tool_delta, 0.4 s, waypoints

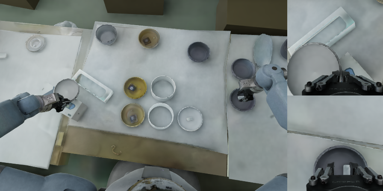R 478 1061 318, 0 100 -1, -10 1 99, 34. L -446 986 288, 15 94 32, 33 26 -91, 8. Camera 1132, -5 95 31, 100 5 0

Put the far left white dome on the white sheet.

R459512508500500502501 L565523510499501502492
